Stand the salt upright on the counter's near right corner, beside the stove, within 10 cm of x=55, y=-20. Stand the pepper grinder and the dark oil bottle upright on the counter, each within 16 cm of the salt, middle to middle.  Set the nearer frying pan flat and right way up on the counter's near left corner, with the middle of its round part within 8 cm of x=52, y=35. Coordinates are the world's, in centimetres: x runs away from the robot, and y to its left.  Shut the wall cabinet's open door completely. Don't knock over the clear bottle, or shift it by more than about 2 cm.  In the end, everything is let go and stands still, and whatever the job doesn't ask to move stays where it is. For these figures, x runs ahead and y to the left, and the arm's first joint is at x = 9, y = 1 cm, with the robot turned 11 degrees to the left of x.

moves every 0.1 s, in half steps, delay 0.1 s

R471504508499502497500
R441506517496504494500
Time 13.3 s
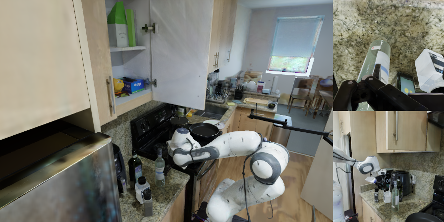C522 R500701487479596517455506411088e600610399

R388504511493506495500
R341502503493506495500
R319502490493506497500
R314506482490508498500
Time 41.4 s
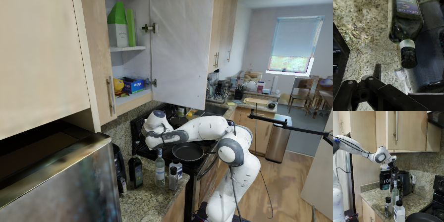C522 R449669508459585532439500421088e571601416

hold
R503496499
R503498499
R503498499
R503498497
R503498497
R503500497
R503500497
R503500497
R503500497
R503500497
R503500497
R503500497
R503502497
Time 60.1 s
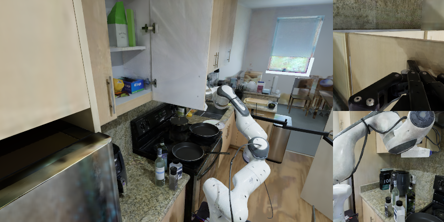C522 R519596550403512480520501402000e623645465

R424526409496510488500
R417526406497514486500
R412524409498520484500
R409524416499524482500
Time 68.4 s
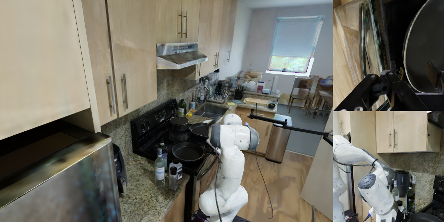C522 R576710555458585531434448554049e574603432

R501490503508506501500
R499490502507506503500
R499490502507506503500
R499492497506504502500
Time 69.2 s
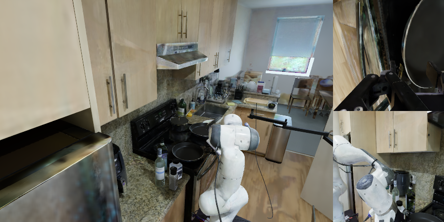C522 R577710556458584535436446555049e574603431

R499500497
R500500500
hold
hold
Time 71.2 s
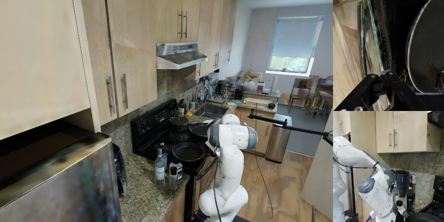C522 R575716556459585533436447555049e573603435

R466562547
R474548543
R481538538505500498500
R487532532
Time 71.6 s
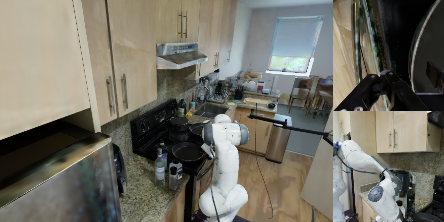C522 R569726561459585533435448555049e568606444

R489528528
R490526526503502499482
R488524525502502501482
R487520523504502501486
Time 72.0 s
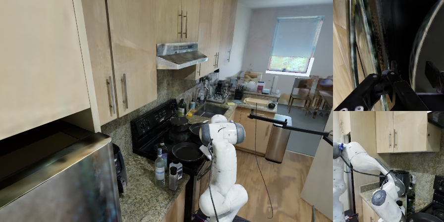C522 R567730563460585534434447554040e566608449

R487516521
R493510517
R497504514
R499500513503502499469
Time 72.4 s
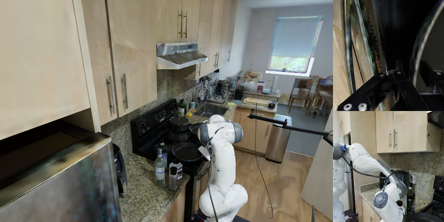C522 R565732565459585534435447554031e565609451

R500500511503502499469
R501500509502500501472
R500502506502500501483
R500500504500500500493
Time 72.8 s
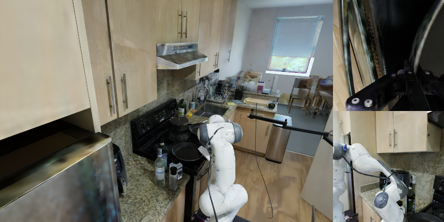C522 R565732566460584535435446554007e564609452

R501500503500500500494
R502500501500500500494
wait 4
R499456508504500501494
R497412514507500503494
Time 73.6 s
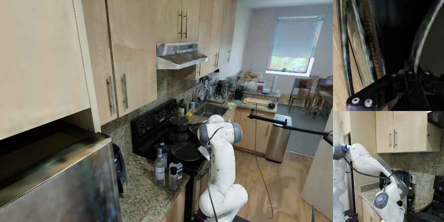C522 R565732566459584536435446554006e564609452

R497378512507500503494
R496354505505500504494
R493356491500500506495
R490362483497500507495
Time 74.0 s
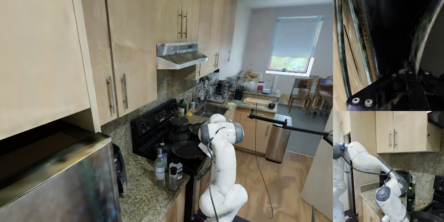C522 R567724569462585536433448553006e566608449

R487384478496500509495
R487406478496502509495
R487426480498502510495
R488440482499502508495
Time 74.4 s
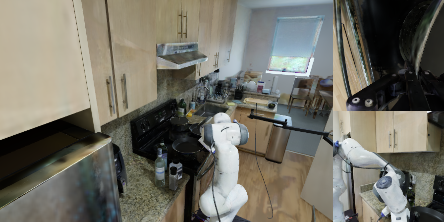C522 R567715568462586534433449554006e568606443

R489446485501502509495
R489448485501502509495
R488448487501500509495
R488448487501500509495
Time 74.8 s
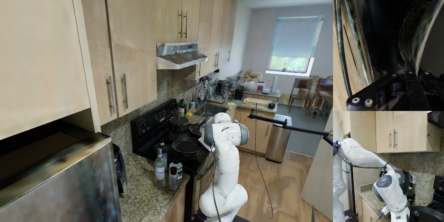C522 R566714568462586534433449555006e568605442

R490448487501500507495
R492452493504500506495
R493464495505500504495
R495482496
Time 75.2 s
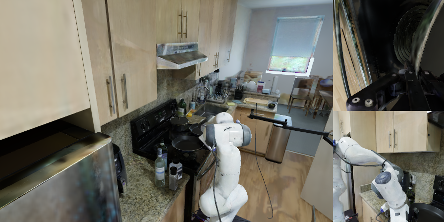C522 R566709567460585534435447555006e570604439

R498498495
R500510496
R500514500
R503510503
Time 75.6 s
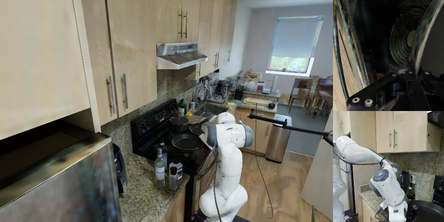C522 R565707566458584534436446554006e571604436

R503504508
R504502510
R504502510
R505450519508502501495
R506398528514502501495
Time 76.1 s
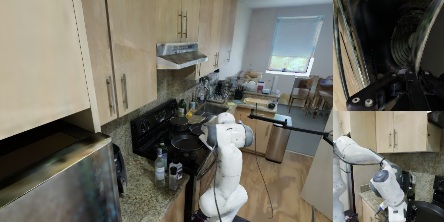C522 R565707565458584534435446554006e571604436

R507346526516502504495
R506310517515502506495
R500296494509500510495
R496298473504496510495
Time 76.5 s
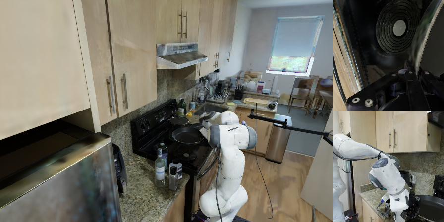C522 R566689570459582540436443551006e573603431

R484324444500490511495
R473350422496484509495
R451394401493474506495
R434426385492466503495
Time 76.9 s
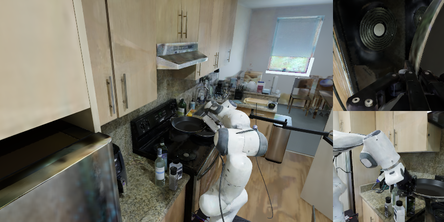C522 R564663563453579539435439546006e578602418

R419458379493458501495
R410478376496454500495
R405494376497452501495
R401502376500450500495
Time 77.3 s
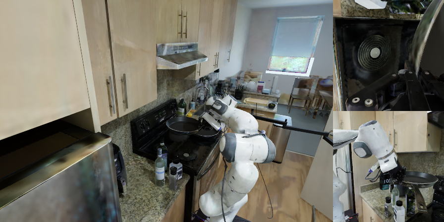C522 R554656546447580526428440535006e581603408

R399504376500450500495
R396502377502450501495
R394500378501450503495
R394500378501450503495
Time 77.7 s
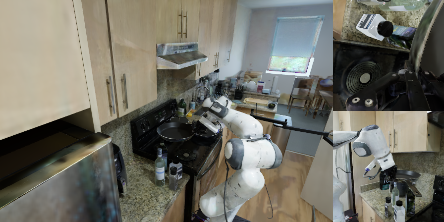C522 R540656530443581512421441517006e584604401

R391500379501450503495
R390500381501450503495
R386498381501450503495
R383498382499450502495
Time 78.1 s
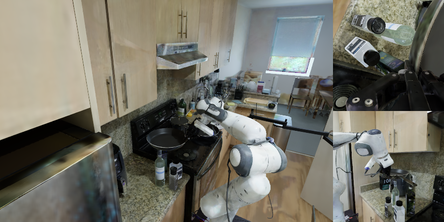C522 R525657513442581498419442497006e587606396

R377496382499450504495
R373496382498450506495
R368494383497450507495
R364494381495452507495
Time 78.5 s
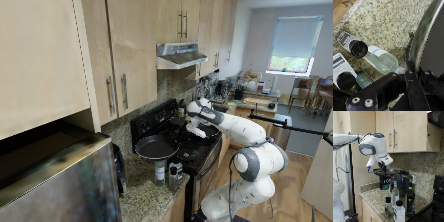C522 R508658496447583484420444476006e589607395

R361498378493452506495
R358504376491452505495
R358526375488450504495
R358544375486450503495
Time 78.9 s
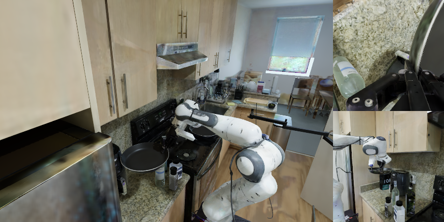C522 R489658478452583472428445458006e589607397

R366578378485452500495
R371604382485456500495
R386636398487462501495
R402658411487468501495
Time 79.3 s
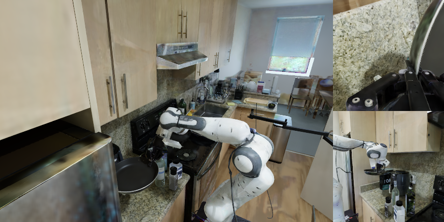C522 R472669458463583459439445443006e584604403

R427676434488478502495
R446686452490484503495
R464690473491492505495
R474690483491496505495
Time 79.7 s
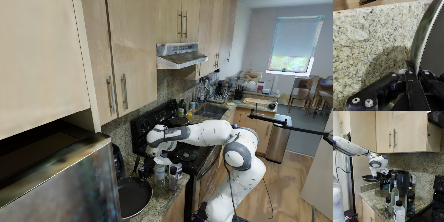C522 R462695448471583453446445436006e574602411

R480686492491500505495
R482682497493500506495
R478666500495500507495
R477652499496500509495
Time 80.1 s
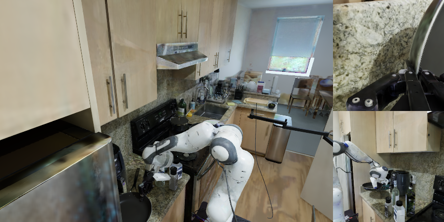C522 R461723448470583452447444436006e561602420

R475626499498500510495
R477604497498500510495
R481576494497500507495
R481556493495500507495
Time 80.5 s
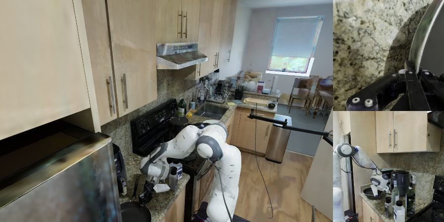C522 R459742449468583454449444435006e549605428

R479536494495502507495
R479524494497502507495
R481514493495502507495
R485510490496502505495
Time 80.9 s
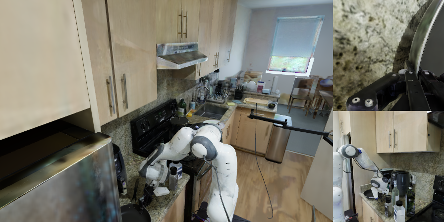C522 R458747450466582454450443434005e544606431

R490508487494500504495
R490508487494500504495
R492508488495500502495
R492508488495502502495
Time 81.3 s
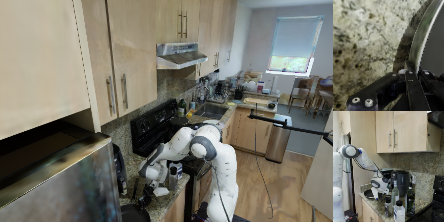C522 R457748450466582455451443434005e543607431

R494506489
R497504492
R499504497
hold
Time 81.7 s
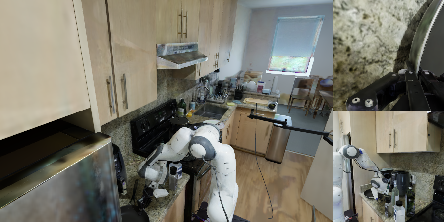C522 R456748448464581454451442435005e542607432

hold
R504502501
R504500500
R504500500498500499526
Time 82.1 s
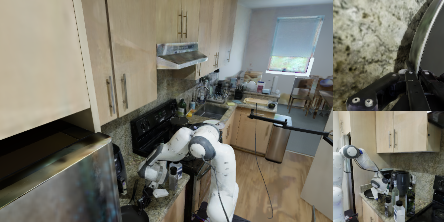C522 R456748448464581454451441435005e542607432

R504500500498500499526
R503502499498500499523
R507506499501500498514
R510508496
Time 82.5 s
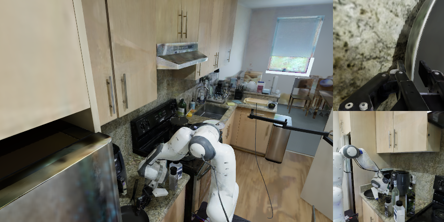C522 R455747449463580453451440436029e542607432

R510510496
R510510496
R510508496
R508508497
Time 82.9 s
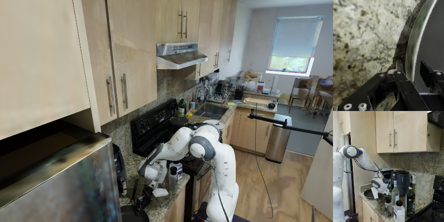C522 R456748449464580453451440436031e542607432

R505506498
hold
hold
R500470515505498504500
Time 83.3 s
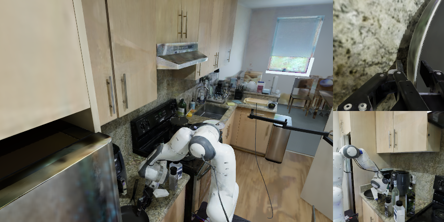C522 R457748448464580452451440436031e543607432

R502438529506500507500
R507404542508498507540
R515378549506500507540
R523364535501500503540
R527364517496500499540
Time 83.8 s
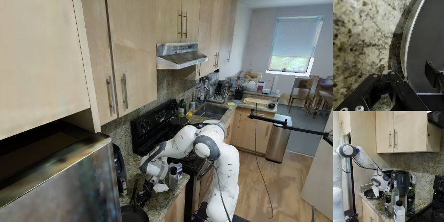C522 R456738453462581456453442434049e549605429

R531384504495500496534
R532406496494500493524
R533436494493500491515
R532458496493500491505
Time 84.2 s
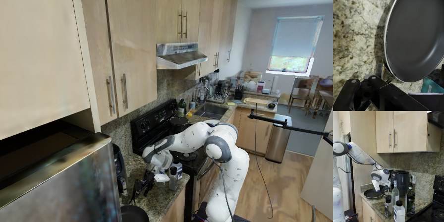C522 R457722455461581455454441434086e559602422

R529476498495500491500
R523486501496500494500
R521490502496500494500
R519490501496500494500
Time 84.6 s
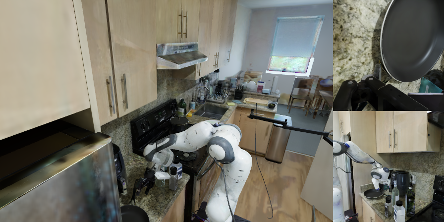C522 R459719454463581454453441435088e561602421

R519490501496500494500
R519490501
R514490503
R507490503
